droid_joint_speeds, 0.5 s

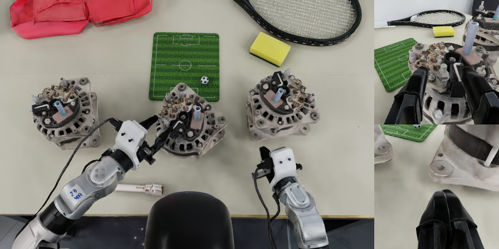R joints 0 -37 -8 -29 38 36 10, 301 -176 53, 86 32 -39, 35 -94 -1, 0. L joints -28 62 -8 -38 -73 34 9, 315 68 181, 75 -63 -20, -64 -77 1, 31. Camera 5 2 921, 39 1 -92, 1 -100 -1

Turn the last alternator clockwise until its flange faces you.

[0.00, 0.00, 0.00, 0.00, 0.00, 0.00, 0.00, 1.00, -0.25, -0.01, -0.12, 0.47, 0.19, -0.04, -0.52, 0.61]
